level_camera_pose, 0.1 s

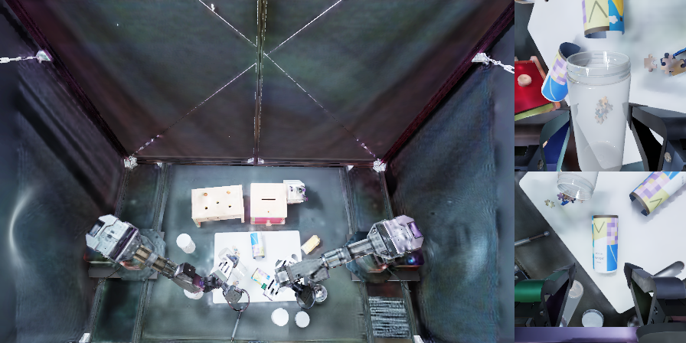R 76 1109 123, -21 98 0, 57 12 81, 58. L -61 1166 188, 48 77 42, -49 64 -59, 45. Camera 1237, 2 89 45, 100 -2 0
R519777281479598500557512581058 L485792297548577542451564441045

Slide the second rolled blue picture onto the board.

R519777281479598500557512582058 L487787287548588506445535424000
